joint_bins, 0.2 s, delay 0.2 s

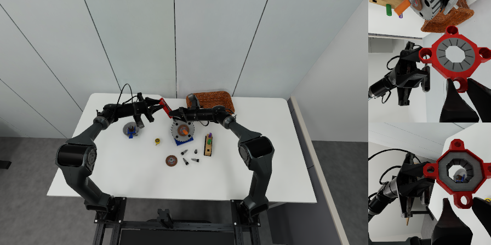R joints 22 113 -79 85 50 -42, 393 35 255, 18 93 -30, 23 -34 -91, 39. L joints -5 99 -67 -86 50 -67, 425 102 292, 45 -84 -31, 88 47 4, 24. Camera -117 -13 1014, 52 -1 -85, 2 -100 2

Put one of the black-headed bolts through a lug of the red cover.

134 114 138 84 104 149 102 118 132 120 152 131 176 0
